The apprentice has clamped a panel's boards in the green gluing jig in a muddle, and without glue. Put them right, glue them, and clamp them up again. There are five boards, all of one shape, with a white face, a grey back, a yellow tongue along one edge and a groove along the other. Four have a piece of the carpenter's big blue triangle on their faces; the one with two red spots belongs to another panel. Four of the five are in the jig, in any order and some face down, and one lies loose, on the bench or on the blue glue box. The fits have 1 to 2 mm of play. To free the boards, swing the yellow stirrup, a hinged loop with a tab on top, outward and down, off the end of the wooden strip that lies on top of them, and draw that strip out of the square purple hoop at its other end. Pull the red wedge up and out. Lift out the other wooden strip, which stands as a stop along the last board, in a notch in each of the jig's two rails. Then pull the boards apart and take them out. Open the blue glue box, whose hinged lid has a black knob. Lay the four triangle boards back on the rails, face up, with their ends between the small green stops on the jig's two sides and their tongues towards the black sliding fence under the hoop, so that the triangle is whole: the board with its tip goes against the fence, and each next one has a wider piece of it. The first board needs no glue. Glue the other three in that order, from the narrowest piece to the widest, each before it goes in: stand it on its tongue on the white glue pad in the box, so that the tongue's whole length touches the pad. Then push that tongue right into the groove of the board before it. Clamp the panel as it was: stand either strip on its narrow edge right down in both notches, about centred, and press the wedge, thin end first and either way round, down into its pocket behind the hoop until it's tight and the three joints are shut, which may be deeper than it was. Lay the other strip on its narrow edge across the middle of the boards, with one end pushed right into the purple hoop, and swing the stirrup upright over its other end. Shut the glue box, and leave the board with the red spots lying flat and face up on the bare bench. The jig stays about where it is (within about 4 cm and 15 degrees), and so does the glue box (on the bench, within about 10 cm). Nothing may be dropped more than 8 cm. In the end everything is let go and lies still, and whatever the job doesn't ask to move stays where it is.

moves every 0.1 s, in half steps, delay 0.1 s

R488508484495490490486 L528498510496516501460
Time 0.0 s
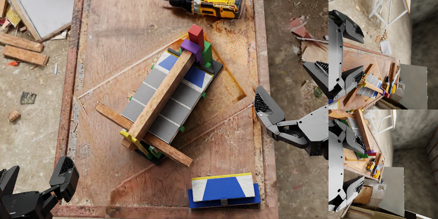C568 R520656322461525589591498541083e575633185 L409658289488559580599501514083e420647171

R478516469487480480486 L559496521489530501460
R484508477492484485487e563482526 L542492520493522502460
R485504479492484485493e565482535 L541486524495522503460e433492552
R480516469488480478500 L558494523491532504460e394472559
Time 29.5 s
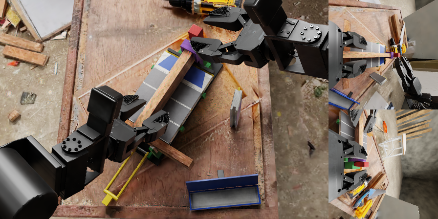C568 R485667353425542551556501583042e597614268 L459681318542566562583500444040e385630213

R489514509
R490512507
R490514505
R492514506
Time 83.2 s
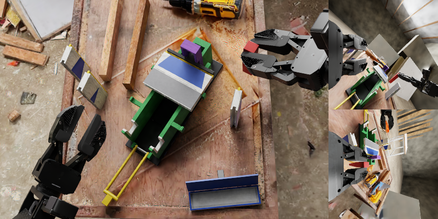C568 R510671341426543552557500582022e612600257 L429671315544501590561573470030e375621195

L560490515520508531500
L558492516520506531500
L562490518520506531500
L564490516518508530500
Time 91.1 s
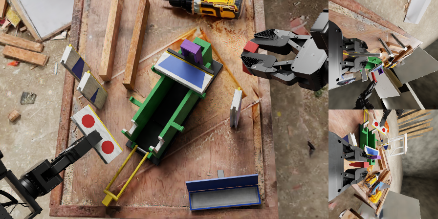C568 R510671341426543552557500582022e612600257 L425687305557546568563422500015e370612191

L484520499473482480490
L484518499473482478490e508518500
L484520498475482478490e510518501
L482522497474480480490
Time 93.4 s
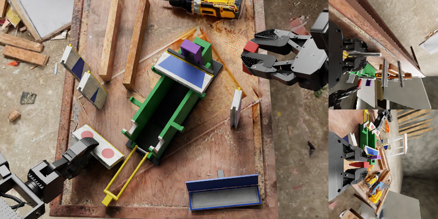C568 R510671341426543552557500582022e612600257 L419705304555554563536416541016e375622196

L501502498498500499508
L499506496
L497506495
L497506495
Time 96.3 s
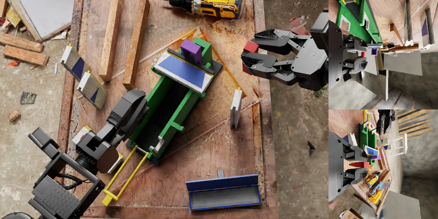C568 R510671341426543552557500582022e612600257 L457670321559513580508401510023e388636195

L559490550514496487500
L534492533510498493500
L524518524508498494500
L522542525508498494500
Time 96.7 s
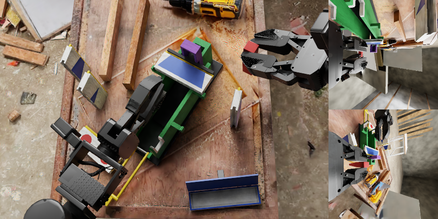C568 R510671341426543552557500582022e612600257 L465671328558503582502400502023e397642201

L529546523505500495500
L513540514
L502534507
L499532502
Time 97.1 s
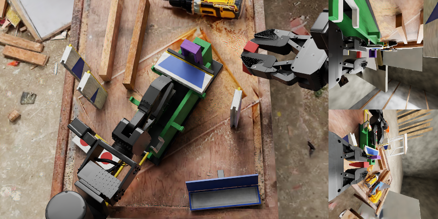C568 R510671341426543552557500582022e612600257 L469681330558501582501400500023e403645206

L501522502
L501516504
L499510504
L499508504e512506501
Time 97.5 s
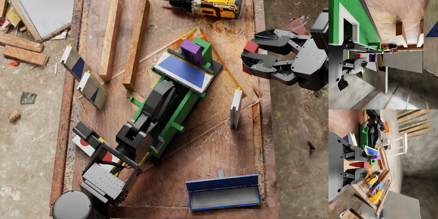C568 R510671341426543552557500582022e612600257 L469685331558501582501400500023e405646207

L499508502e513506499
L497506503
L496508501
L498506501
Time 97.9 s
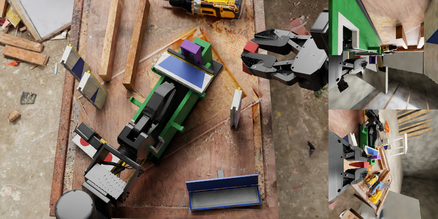C568 R510671341426543552557500582022e612600257 L469688330558501582501400500023e406646208

hold
L501494504
L499492504
L499494502
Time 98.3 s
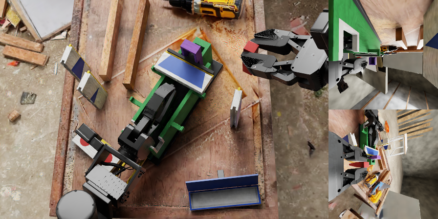C568 R510671341426543552557500582022e612600257 L469689331558501582501400500023e407646208

L499494502
L499494502
L499494502
L499494502
L499494502
L499494502
L499496502
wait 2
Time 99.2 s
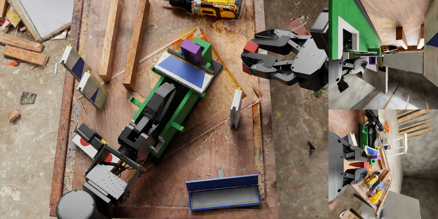C568 R510671341426543552557500582022e612600257 L469688331558500582500400500023e407646209

hold
L503498511500498500507
L509500521500498500507
L510500524500498500506
L504502514
L505502510
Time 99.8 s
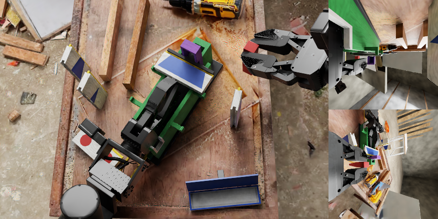C568 R510671341426543552557500582022e612600257 L471688334557500582500400500030e409647211

L505504510
L507502510
L505502510
L507502512
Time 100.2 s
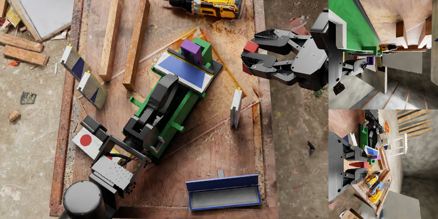C568 R510671341426543552557500582022e612600257 L472688336557500582500400500030e410647213

L507502510
L505502505
hold
L501504498
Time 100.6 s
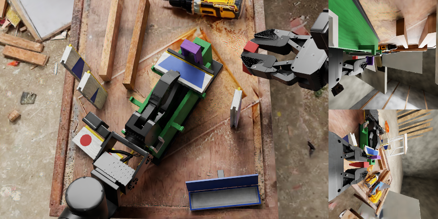C568 R510671341426543552557500582022e612600257 L473688338557500582500400500030e411647214

hold
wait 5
L500502500500500500471
L500500500500500500471
L500500500500500500479
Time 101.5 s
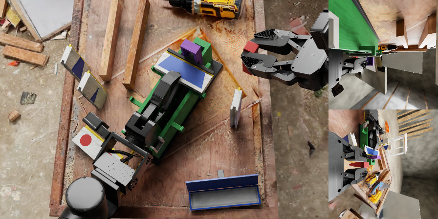C568 R510671341426543552557500582022e612600257 L473688337557500582500400500015e411647214

L500500500500500500487
L500500500500500500486
L500500500500500500486
L493500490
L485500479
L486454484
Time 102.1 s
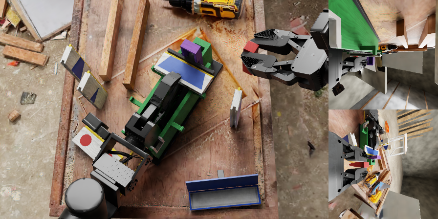C568 R510671341426543552557500582022e612600257 L472688336557500582500400500015e409647212

L491406493
L484396498510498509490
L470422498517498520490
L468452495519498528490
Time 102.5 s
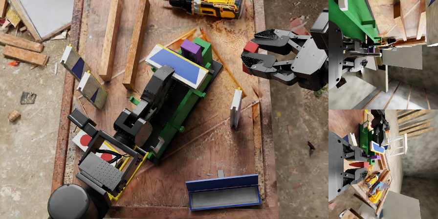C568 R510671341426543552557500582022e612600257 L469672334557500582508400495015e403645206

L470464496522496531490e481494478
L471476492522496531490e486494475
L468482489520496531490
L463486490522496531490
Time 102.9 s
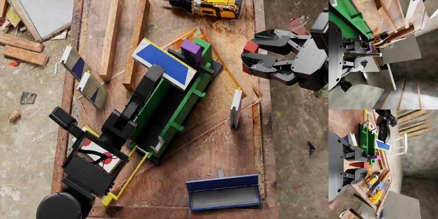C568 R510671341426543552557500582022e612600257 L463667333555501584530407481015e399643202

L464490488522496531490
L466496486520496531490
L469498485520498531490
L469500485520498533490
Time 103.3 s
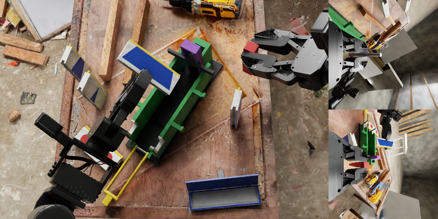C568 R510671341426543552557500582022e612600257 L456666330553500585551420468015e394640198

L467502484520498533490
L467502484520498533490
L467504484520498533490
L467506484520496533490e495496480
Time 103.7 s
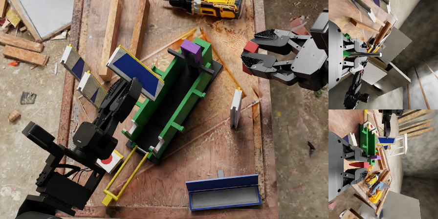C568 R510671341426543552557500582022e612600257 L449666328551500586569440459015e391638195

L467506484520496533490e495496480
L463506485520496533490
L462504487519496535490
L462510487517496534490
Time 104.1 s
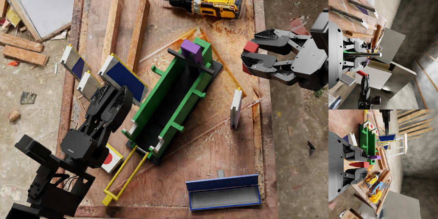C568 R510671341426543552557500582022e612600257 L443668324549500587582465454015e390637192

L464510488518498532490
L463520490517498534490
L463526491519496535490
L468546497512496522490e526520505
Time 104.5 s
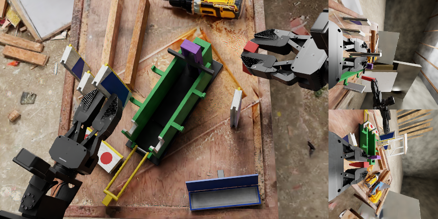C568 R510671341426543552557500582022e612600257 L436671322548500588588493453015e390637192

L476564504505498510490
L479564509505498505490
L485536508
L495526509
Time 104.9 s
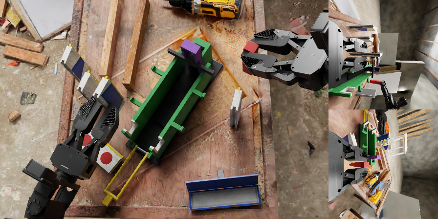C568 R510671341426543552557500582022e612600257 L432683323546501589589499454015e396641195

L502528509
L504532509
L504524507
L502518507
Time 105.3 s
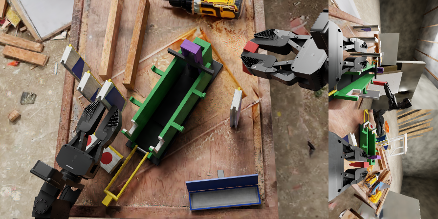C568 R510671341426543552557500582022e612600257 L432689324547500589589499453015e400644198

L501514504
L501510504
L501508504
L503508505
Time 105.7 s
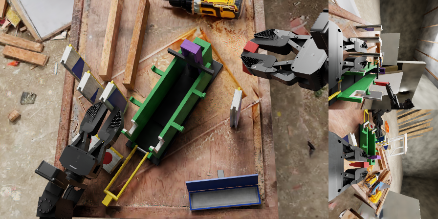C568 R510671341426543552557500582022e612600257 L433693324546500589589499454015e403646201

L503508505
L503508505
L501506502
L500506500
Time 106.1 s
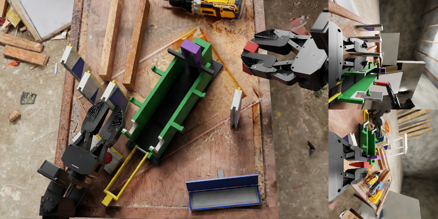C568 R510671341426543552557500582022e612600257 L433693325546499589589500454015e405646203

L498506499
L498506499
L498506499
L498506499
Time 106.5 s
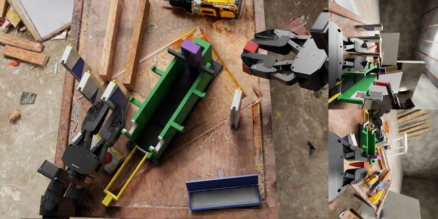C568 R510671341426543552557500582022e612600257 L433693325547499588588500453015e405646203

L498506499
L498506499
L498506499
L498506499
L498506499
L498506499
L498506499
L498506499498500501514
L499506498498500501514
L499504498498500501512
L502498499500500500506
L502498501
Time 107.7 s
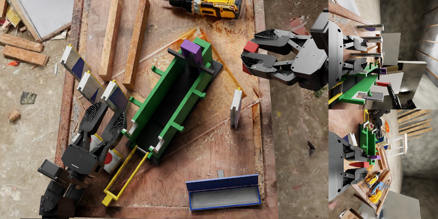C568 R510671341426543552557500582022e612600257 L433694325546501589589500454027e405646203

hold
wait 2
L490494478
L477490456
L467496441
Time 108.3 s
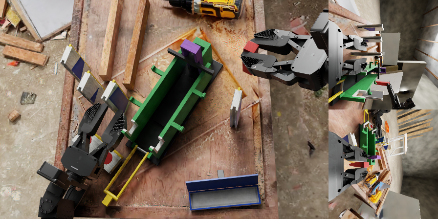C568 R510671341426543552557500582022e612600257 L431694321547501588588500453028e403645200

L466498438
L451498467500496500500
L441498496500494500500
L441494510502494501500
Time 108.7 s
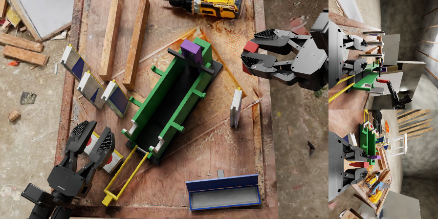C568 R510671341426543552557500582022e612600257 L423694314545501589589499455028e399643194

L455494510
L474494520502496501500
L485496525
L490498526502496499500
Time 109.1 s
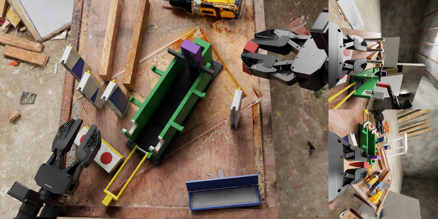C568 R510671341426543552557500582022e612600257 L417694317543501590590500457028e399644197

L490498522
L493496519
L491496516
L493496517
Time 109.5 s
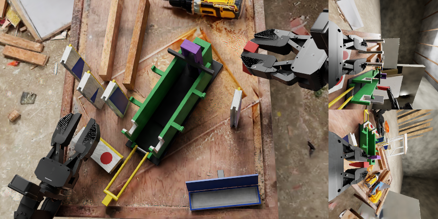C568 R510671341426543552557500582022e612600257 L416694320542500591591500458028e401644200

L494496515500498500500
L494496515
L495498509
L496496505
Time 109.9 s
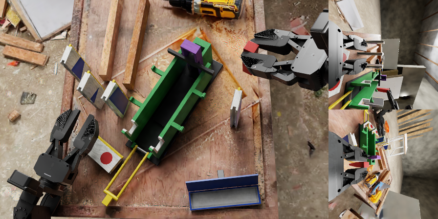C568 R510671341426543552557500582022e612600257 L415694322542500591591500458028e401644202

L497496503
L497496503
L497496503
L497496503
L498496501
L498498501
hold
L498498501
L498496501
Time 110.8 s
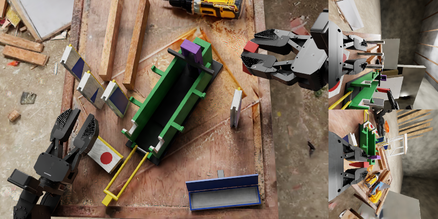C568 R510671341426543552557500582022e612600257 L415694322542501591591499458028e401644203

L498496501
L498496501
L499496502
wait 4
L504500516500498500500
L509500527
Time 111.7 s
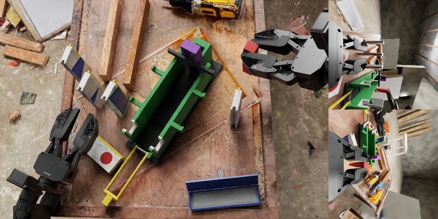C568 R510671341426543552557500582022e612600257 L415694323541500591591500459028e402645203

L515500529500498500500
L512502522
L512504518
L508504515498498499500
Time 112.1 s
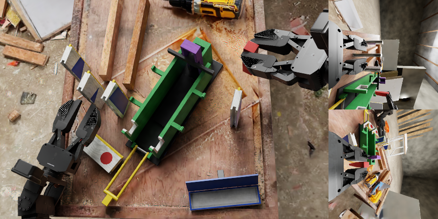C568 R510671341426543552557500582022e612600257 L416693329540500592592500460028e403645207

L509504513
L512504510
L509504511
L507504510
